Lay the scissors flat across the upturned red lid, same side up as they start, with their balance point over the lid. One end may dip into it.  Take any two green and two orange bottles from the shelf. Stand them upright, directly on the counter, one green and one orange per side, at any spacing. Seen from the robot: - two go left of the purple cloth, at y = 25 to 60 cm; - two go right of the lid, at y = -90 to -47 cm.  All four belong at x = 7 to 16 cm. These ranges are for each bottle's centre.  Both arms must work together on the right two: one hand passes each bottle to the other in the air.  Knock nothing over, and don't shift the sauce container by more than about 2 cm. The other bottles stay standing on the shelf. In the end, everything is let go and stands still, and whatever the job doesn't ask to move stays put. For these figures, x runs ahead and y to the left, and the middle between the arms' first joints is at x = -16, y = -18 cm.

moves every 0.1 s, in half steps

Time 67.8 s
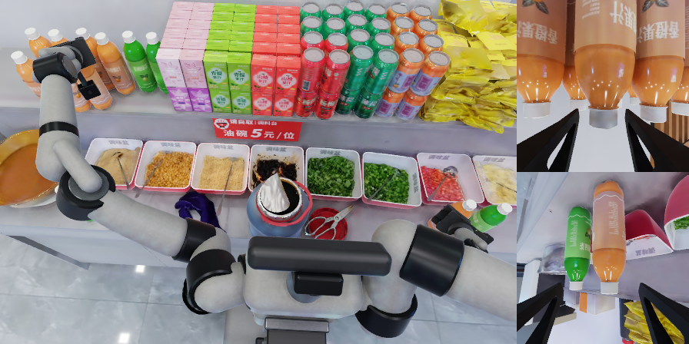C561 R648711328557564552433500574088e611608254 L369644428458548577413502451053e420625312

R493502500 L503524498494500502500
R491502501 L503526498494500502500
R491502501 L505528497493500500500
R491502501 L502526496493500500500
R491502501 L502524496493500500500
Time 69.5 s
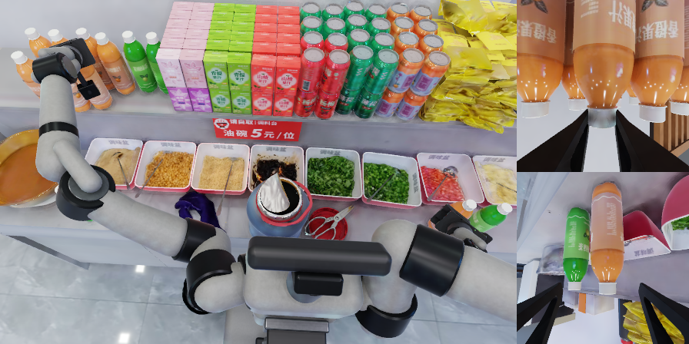C561 R647711328557564552433500574088e611608254 L369644428457548577413502451028e420625311

R494502499 L506528498493502500473
R496502501 L506508494493502500490
R497502499 L506490491493502500490
R497502499 L509468474491500501490
R497502499 L506446459
R497502499 L511444423499496503490
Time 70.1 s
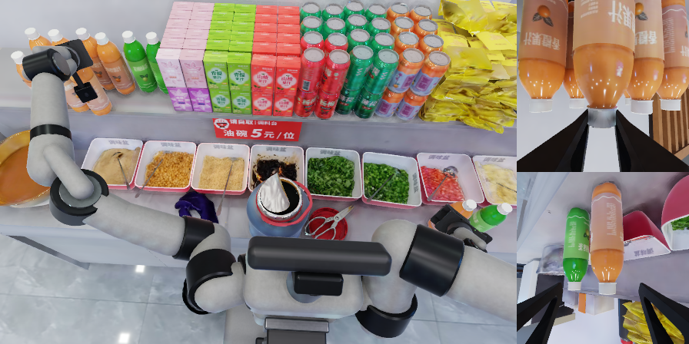C561 R647711328557564552433500574088e611608254 L370641421458553573413500450028e418626306

R497502499 L514448392505494504490
L513478366504494499490
L502504356503490498490
L495532361502490499490
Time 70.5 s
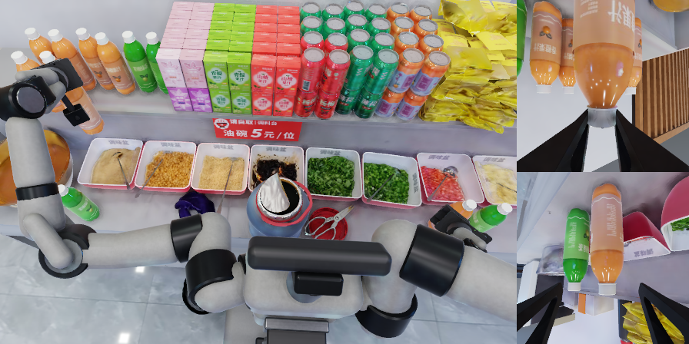C561 R647711328557564552433500574088e611608254 L372637395453551572416501445028e411647289

L497550367500492500490
L503572375498494501490
L501582376497492502490
L500598389496490501490
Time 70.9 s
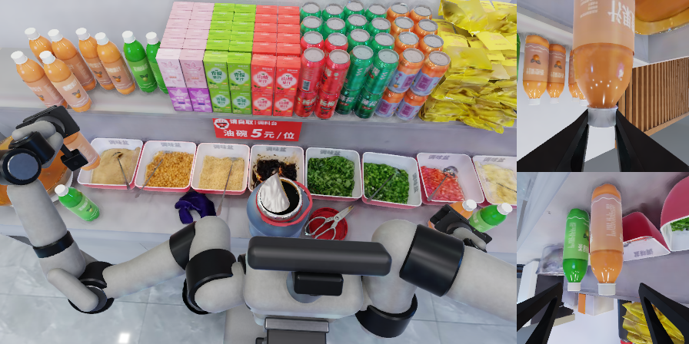C561 R647711328557564552432500574088e611608254 L371649370450550570420502441028e416669275

L501610401496490501490e546582404
L503628426495492503490e554572401
L501638441495490503490
L506648469494492502490
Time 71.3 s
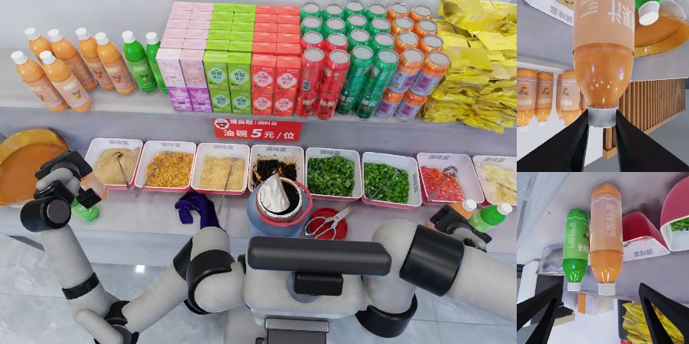C561 R647711328557564552432500574088e611608254 L371674355445551566424502435028e426684258

L506646484497492502490
L508630497e546542461
L511618498e541536475
L507584503
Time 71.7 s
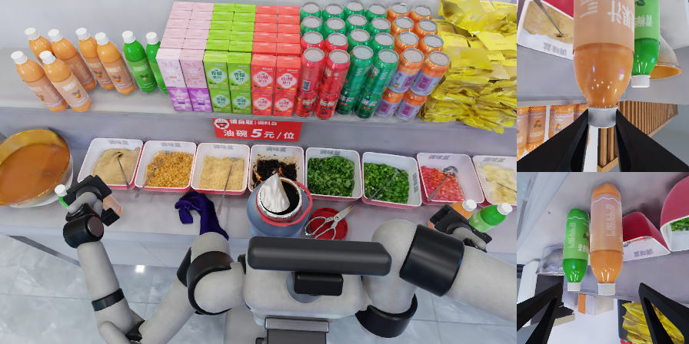C561 R647711328557564552432500574088e611608254 L371700353443552563427502432028e435692250

L508558504
L510532508
L509524506e518522512
L506518506e521526517
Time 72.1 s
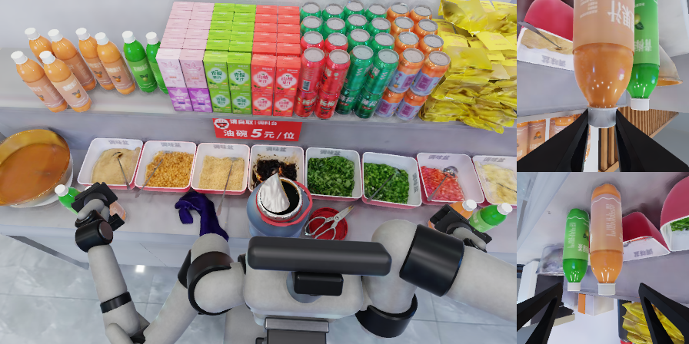C561 R647711328557564552432500574088e611608254 L371709353442552563427501432028e438694248

L508516509
L512516511
L513520508
L513520505e510512508
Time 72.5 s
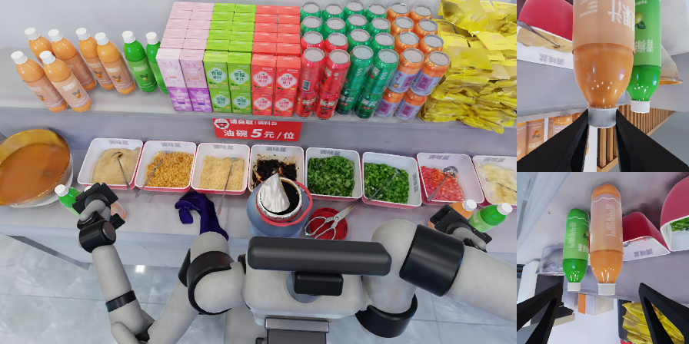C561 R647711328557564552432500574088e611608254 L370709354441549564427501432028e440696249

L513516505494504499490e509512510
L512514504496504498490
L514514503494504499490
L514514503494504499490
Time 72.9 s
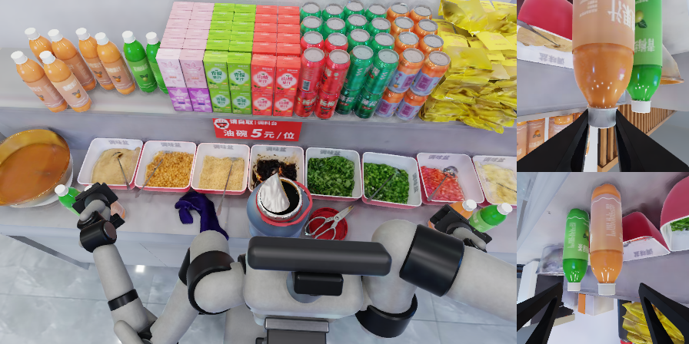C561 R647711328557564552432500574088e611608254 L370709354441549564427501432028e441697251

L514514503496504498490
L514514503494504499490
L514514503494504499490
L514514503494504499490
L514514503494504499490
L514514503
L511514502
L511510502
L508512502
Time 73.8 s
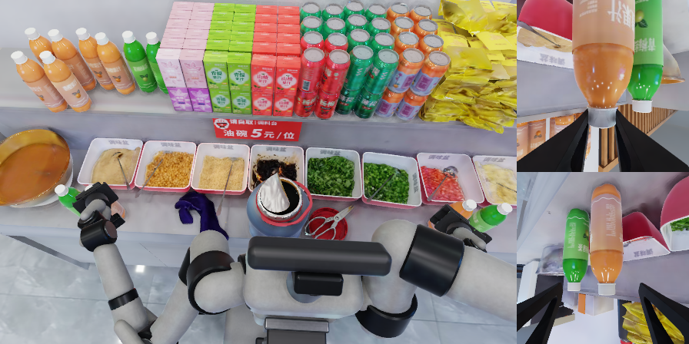C561 R647711328557564552432500574088e611608254 L370709354441549564427500432028e441697251

L507510500
L507512500498502497529
L507512500498502497529
L507508500499502498526
L500496500501500502507
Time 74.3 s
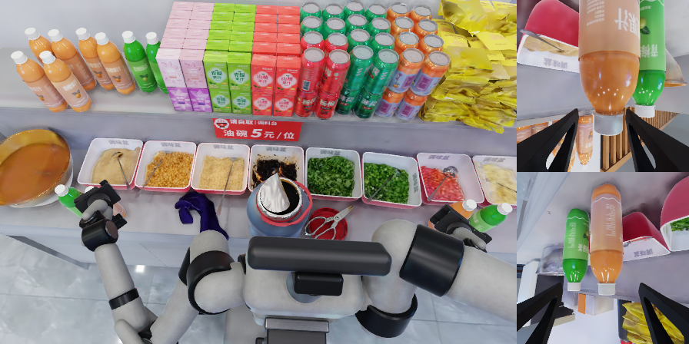C561 R647711328557564552432500574088e611608254 L372711355442551564426500433055e441697251

L497498499
L498498497
hold
L507488488497500499500
L515476480
L528450467496498498500
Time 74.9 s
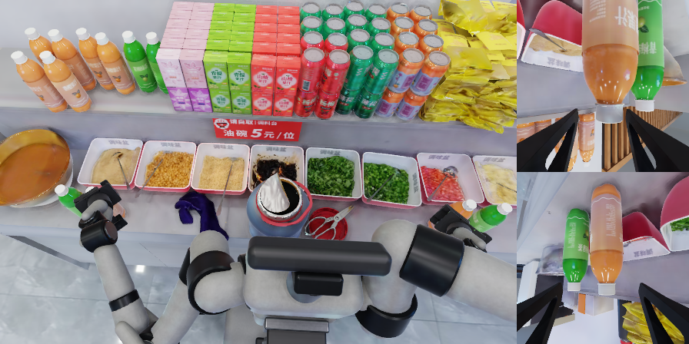C561 R647711328557564552432500574088e611608254 L374708352444553564425500434055e442698251

L535440455494498494500e529518511
L528430462495498496500e521518527
L522424478499498496500
L512440489
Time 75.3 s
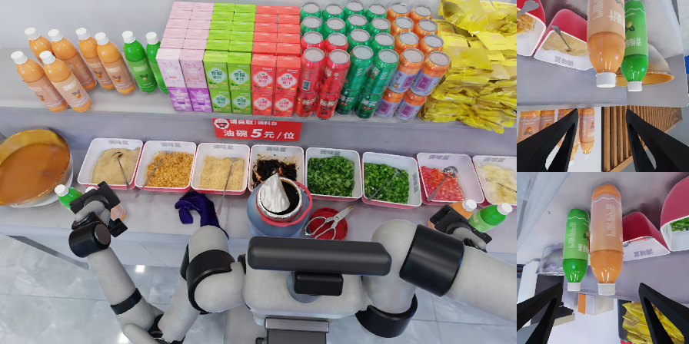C561 R647711328557564552432500574088e611608254 L380696345445558561425500433055e445700254

L506454494500498500500
L502480496e487490499
L497484499e489488488
L492496496
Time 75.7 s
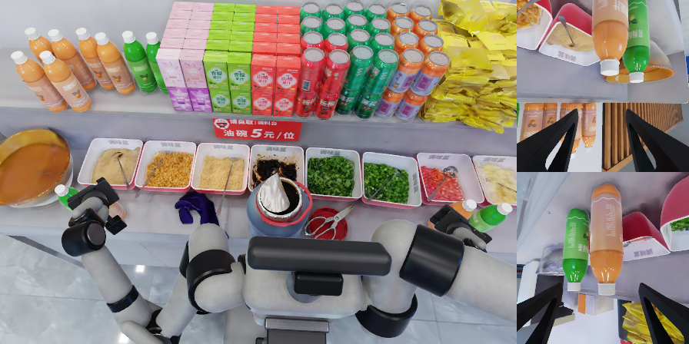C561 R647711328557564552432500574088e611608254 L381693345447559561425501434055e443700257

L494498494
L494496494
L493496497
L493496497
L493496497
L495496496
L495496496
L495496496
L495496496
L496496498
L496498498
L496498498
L496496498
L496498498
L496498498
L496496498
L496496498
L496496498
L496496498
L497496499
L496496498
L496496498
L497496499
L496496498
L496496498
L496496498
L496496498
L496496498
hold
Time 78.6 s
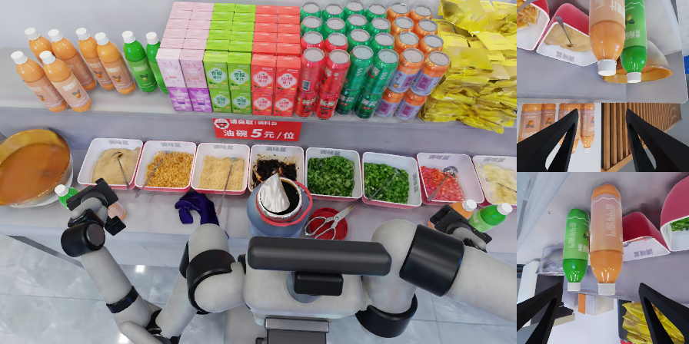C561 R647711328557564552432500574088e611608254 L381692345446558560426500433055e443699256

hold
hold
hold
hold
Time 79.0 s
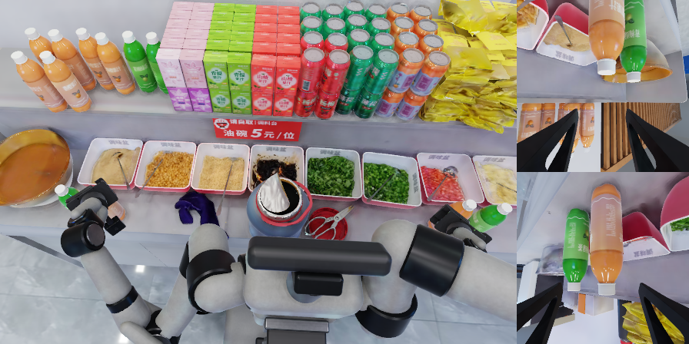C561 R647711328557564552432500574088e611608254 L381692345446558560426500433055e443699256

done
